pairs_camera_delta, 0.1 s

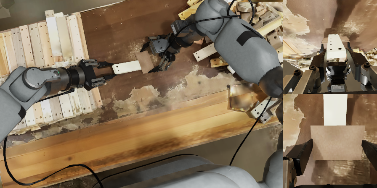R 15 -108 1261, -61 35 71, -36 -92 14, 75. L -88 -75 1188, 73 -18 66, -36 -92 15, 30. Camera 1257, 0 -16 -99

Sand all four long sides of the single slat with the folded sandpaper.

R: position x=-14 y=+6 z=-11 rotation rx=-0.3 ry=+0.5 rz=-0.1 grip=-41 | L: position x=+0 y=+0 z=+0 rotation rx=+0.0 ry=+0.1 rz=+0.0 grip=-30
